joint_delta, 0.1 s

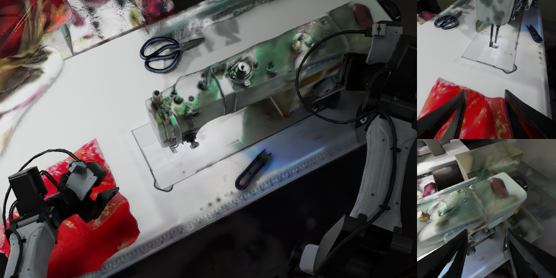R joints -46 84 76 -31 -17 -11, 326 -504 269, 72 -33 -61, -45 -89 -4, 59. L joints -3 103 56 -15 47 52, 373 87 87, 28 -75 -60, -93 -38 3, 60. Camera 35 -14 1053, 32 -15 -93, -43 -90 0

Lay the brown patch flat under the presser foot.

R476572592510420442501 L502494494509511500501
